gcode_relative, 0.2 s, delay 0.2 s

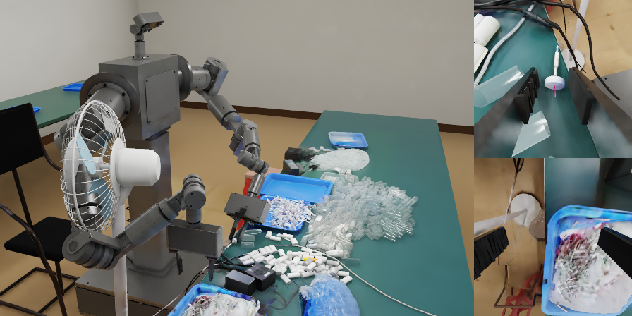R 407 -532 83, 0 -1 -100, 100 3 0, 96. L 413 -190 24, -15 -68 -71, -97 25 -4, 30. Camera 936 -1617 900, -32 88 -34, 94 34 0

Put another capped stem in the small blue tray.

T1 G91 G1 X0.0 Y0.0 Z0.0 A0.0 B0.0 C0.0 S95.7
T2 G91 G1 X-0.8 Y-0.3 Z0.5 A0.0 B0.0 C0.6 S9.7
